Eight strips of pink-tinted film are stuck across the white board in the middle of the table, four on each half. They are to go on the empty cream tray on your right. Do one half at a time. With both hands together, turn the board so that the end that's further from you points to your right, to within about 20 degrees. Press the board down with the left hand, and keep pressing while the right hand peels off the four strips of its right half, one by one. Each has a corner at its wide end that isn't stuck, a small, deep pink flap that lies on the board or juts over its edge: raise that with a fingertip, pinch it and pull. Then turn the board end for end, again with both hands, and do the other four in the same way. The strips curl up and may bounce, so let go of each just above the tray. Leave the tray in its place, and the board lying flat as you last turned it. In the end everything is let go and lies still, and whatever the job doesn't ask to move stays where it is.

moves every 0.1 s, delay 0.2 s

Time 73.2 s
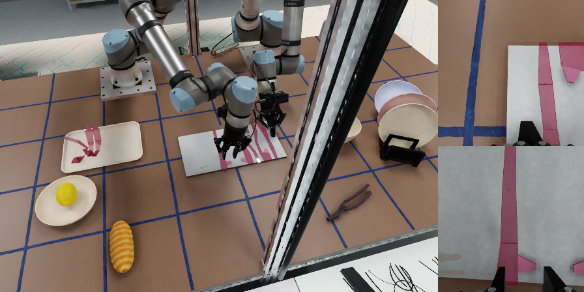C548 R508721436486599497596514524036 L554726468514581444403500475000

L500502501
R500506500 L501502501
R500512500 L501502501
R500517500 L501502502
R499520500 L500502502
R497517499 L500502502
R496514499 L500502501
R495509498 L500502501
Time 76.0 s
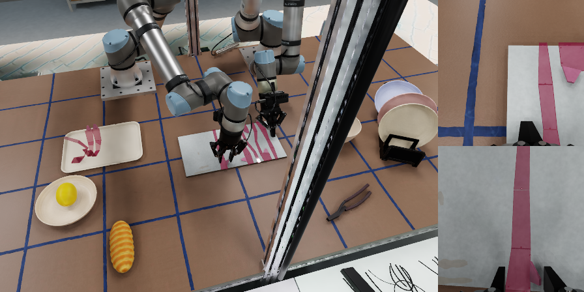C548 R505725436486599497596514524036 L554726468514581444403500475000

L500502501
L500502501
L500502502
L501502502
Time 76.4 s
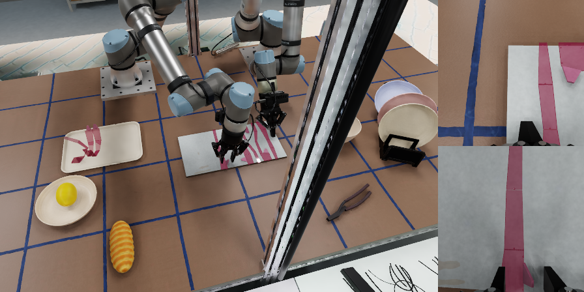C548 R506726436486599497596514524036 L554726468514581444403500475000

L501502501
R500499499500500500464 L501502501
R500499500500500500464 L500502501
R500499500500500500464 L500502502
L500502502
R500499500500500500479 L500502502
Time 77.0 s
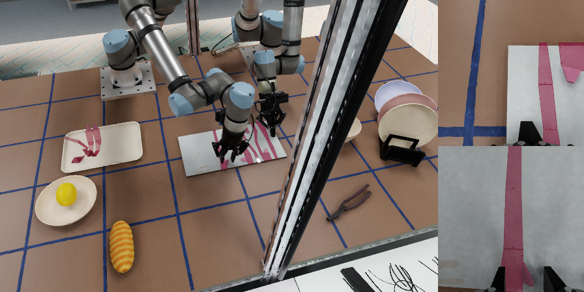C548 R506726436486599497596514524021 L554726468514581444403500475000

R500499500500500500494 L501502501
R500496500 L501502501
R500494500 L501502501
R499488501 L500502501
